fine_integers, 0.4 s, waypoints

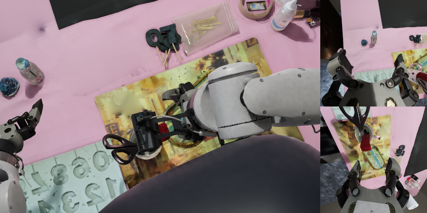R 316 -81 211, 21 26 -94, 97 -14 18, 76. L 455 231 217, 79 -15 -59, -15 -99 4, 121. Camera 183 12 1005, 20 -8 -98, -38 -93 0
31595,-8073,21058,-22697,-20236,-5220,7623,45546,23064,21697,27060,-1794,13609,12060

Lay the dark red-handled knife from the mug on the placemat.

30054,-5958,20943,-21424,-21890,-3921,7542,45546,23064,21697,27060,-1794,13609,12060
